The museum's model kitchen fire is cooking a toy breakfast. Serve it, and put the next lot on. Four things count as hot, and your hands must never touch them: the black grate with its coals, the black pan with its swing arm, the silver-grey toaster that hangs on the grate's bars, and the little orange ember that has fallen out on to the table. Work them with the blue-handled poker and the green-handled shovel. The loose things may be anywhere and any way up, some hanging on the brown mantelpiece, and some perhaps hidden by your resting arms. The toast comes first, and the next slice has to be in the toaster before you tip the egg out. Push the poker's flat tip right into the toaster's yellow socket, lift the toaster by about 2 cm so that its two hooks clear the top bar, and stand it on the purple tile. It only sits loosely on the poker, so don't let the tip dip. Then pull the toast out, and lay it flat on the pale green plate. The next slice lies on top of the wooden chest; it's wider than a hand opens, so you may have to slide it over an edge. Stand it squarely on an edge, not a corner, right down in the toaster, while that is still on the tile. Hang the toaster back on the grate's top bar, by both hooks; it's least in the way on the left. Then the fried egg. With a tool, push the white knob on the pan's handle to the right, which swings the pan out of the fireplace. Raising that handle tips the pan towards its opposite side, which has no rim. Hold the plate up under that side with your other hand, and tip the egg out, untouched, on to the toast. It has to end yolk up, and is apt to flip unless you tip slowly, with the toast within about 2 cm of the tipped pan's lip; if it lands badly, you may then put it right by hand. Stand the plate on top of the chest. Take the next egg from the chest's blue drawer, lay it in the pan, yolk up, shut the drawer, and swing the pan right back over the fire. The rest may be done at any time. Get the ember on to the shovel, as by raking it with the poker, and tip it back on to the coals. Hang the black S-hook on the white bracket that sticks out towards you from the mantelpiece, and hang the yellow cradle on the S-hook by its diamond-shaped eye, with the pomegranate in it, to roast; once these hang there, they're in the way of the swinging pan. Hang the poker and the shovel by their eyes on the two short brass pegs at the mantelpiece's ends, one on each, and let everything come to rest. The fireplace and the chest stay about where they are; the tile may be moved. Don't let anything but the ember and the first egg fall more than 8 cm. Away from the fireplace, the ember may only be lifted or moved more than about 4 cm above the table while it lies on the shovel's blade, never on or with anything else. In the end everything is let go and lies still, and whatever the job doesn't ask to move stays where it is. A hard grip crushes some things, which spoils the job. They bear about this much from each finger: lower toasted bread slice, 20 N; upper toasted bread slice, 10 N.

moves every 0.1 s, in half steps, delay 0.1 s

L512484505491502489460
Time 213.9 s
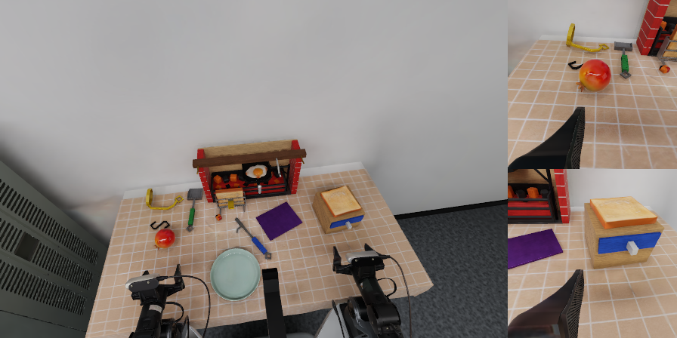C549 R572695336498536593600494505097 L417696322487541590599497515097

L523466510480504476460
L533452519472504468469
L538446527469504463489
L541452537465500465500
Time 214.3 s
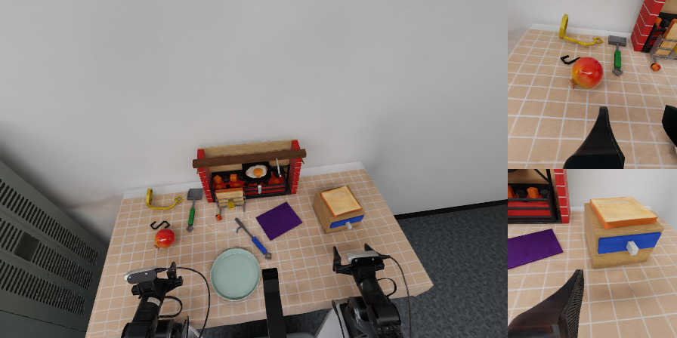C549 R572695336498536593600494505097 L420691324493551586598489514054

L547456544462498467500
L554464552462496471500
L558470557464494473500
L559480561465490481500
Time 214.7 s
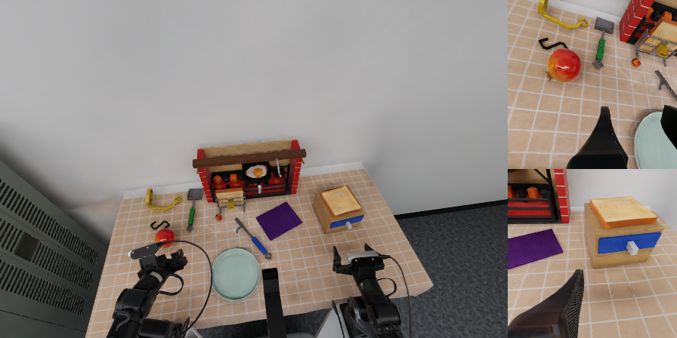C549 R572695336498536593600494505097 L428684331504568573595475518052

L563486565465488487500
L575498566465486491500
L579504568466484495500
L589518565470482498500
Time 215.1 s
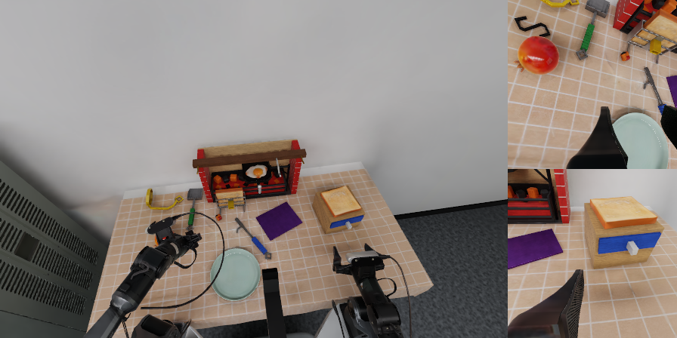C549 R572695336498536593600494505097 L440682342507581558592472528052

L596526562472482500500
L602540556474482504500
L606546550475480508500
L613560541479480510500
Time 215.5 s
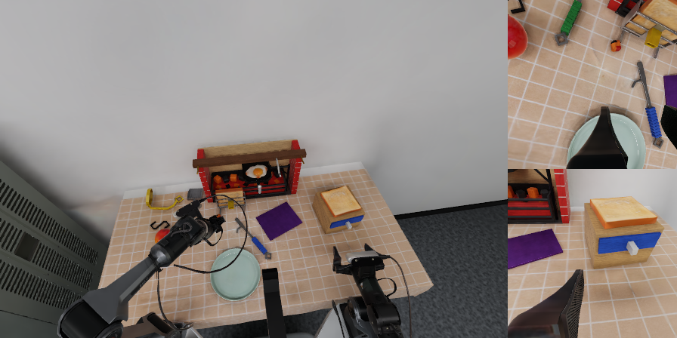C549 R572695336498536593600494505097 L456688352502590544589478541052

L616570533481478513500
L619582521485478515500
L619590513489478517500
L606592500492480519500
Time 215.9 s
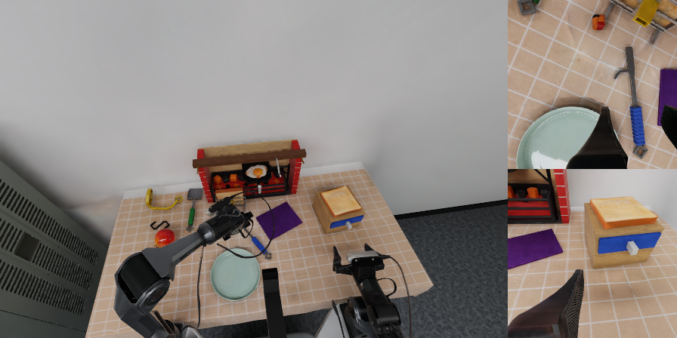C549 R572695336498536593600494505097 L477700358492594534585488551052

L595588493496482520500
L571572489499484516500
L553556490501488512500
L527532494501492508500
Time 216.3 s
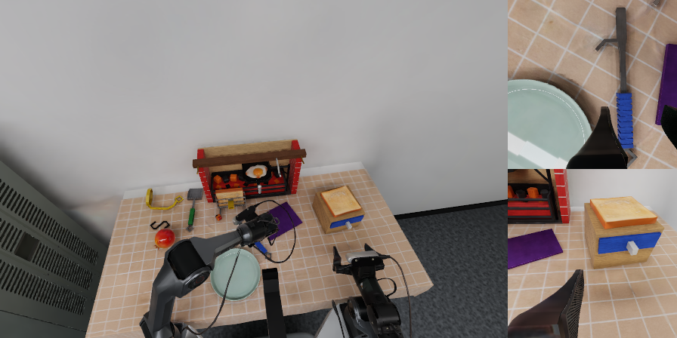C549 R572695336498536593600494505097 L492715357481594530581498559052

L508512497502496506500
hold
L498498500
L498498500
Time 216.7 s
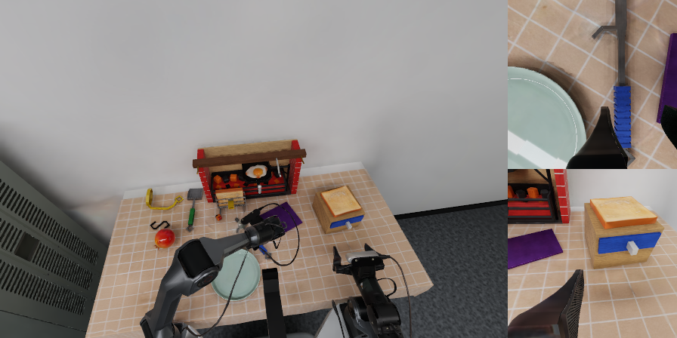C549 R572695336498536593600494505097 L495718356479593529580499560052

hold
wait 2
L492514505504498504500
L487528511504498506500
L489526509
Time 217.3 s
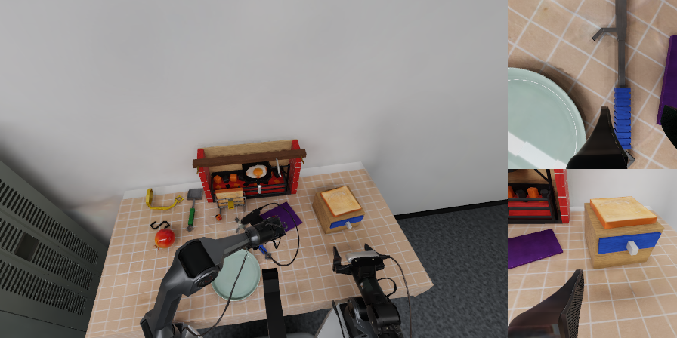C549 R572695336498536593600494505097 L494718356478593530579499561052

L489532509
L489532509
L489532511
L491526511
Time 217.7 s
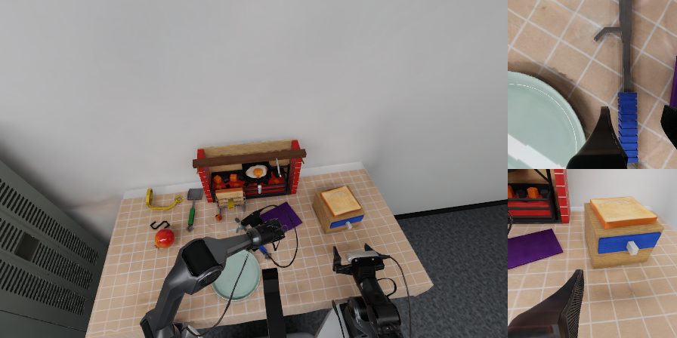C549 R572695336498536593600494505097 L493722357476592531580500561052

L491524509
L491522509
L491522509
L491524509
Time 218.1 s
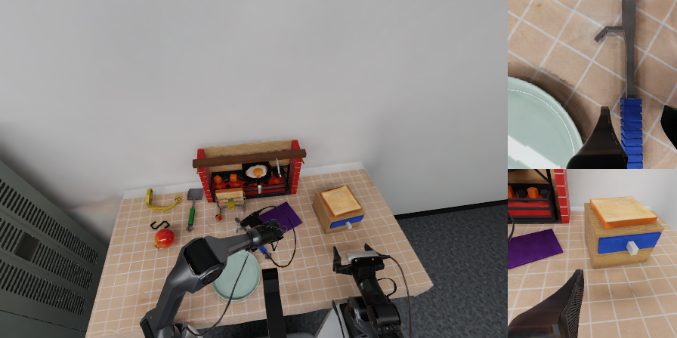C549 R572695336498536593600494505097 L492725358476592531580500561052

L491522507
L494516506
L496512506
L496508504
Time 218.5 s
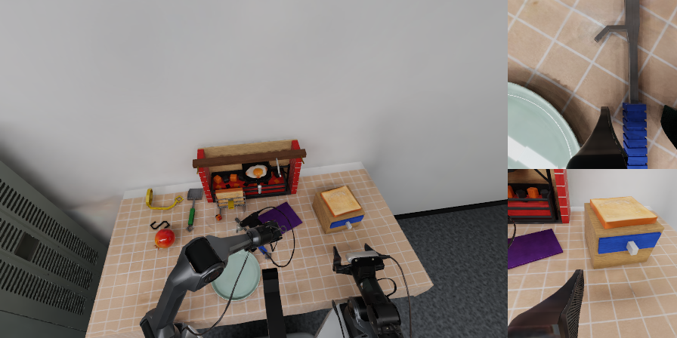C549 R572695336498536593600494505097 L492727359476592531580500561052

L496506504
L496506504
L496506504
L496506504
L496506504
L496504504
L496504504
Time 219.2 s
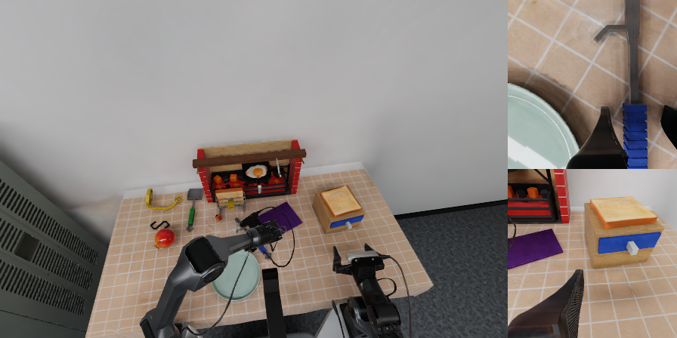C549 R572695336498536593600494505097 L492728359476592531580500561052

L498504502
L498504500
hold
L498502500500500500460
L498502500500498500460
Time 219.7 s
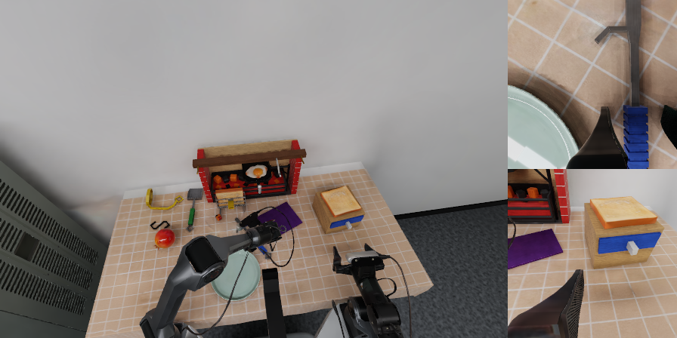C549 R572695336498536593600494505097 L491728359476592531579500561045

L498502500500500500461
L498502500500500500481
L498502500500500500482
L498502500500500500482
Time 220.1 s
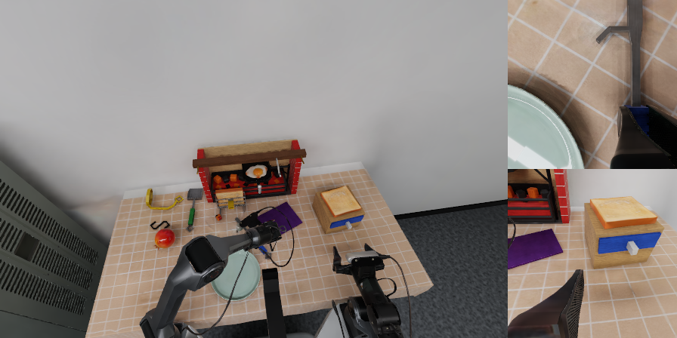C549 R572695336498536593600494505097 L491728359476592531579500561018

L498502500500500500482
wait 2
L498474500
L498446500
L498418496
L499390492
L503412458500506494490
L506446422499512490490
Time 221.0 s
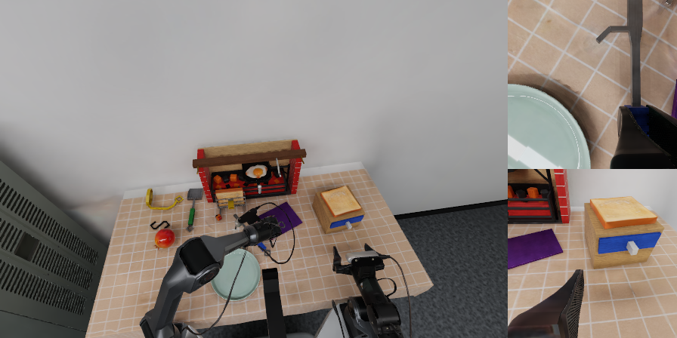C549 R572695336498536593600494505097 L490718359475592531579501561018

L492476421503530490490
L483488438509544491490
L458488469510560495490
L437482487510572501490
